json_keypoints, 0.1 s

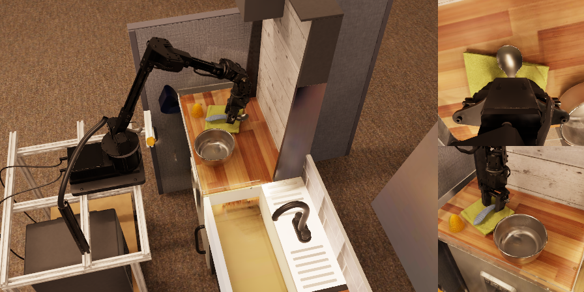R 329 96 28, -19 2 -98, -21 -98 2, 34. Camera 78 -825 1038, 15 62 -77, 97 -23 0
{"arm": {"points": [351.5, 92.9, 146.2, 334.2, 121.8, 27.9, 323.1, 69.3, 28.9]}}

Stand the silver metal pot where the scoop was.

{"arm": {"points": [352.7, 94.0, 147.5, 335.4, 123.9, 29.4, 324.3, 70.7, 30.1]}}
